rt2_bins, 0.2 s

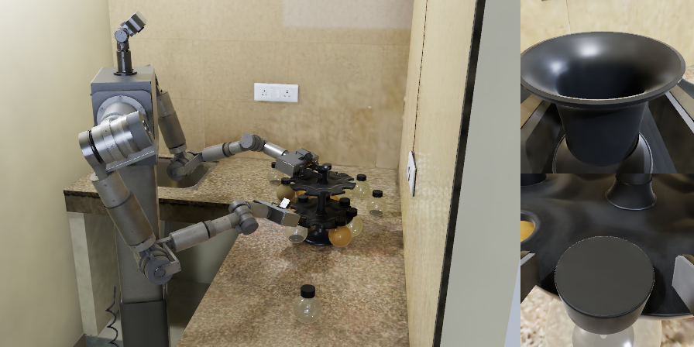R 547 7 112, 74 55 -40, 59 -81 -1, 66. L 651 55 249, 64 -75 -16, -76 -65 -1, 38. Camera 178 -1766 933, 13 93 -34, 99 -14 0

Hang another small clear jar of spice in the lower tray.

0 128 128 131 128 128 128 47 128 128 128 128 128 128 145
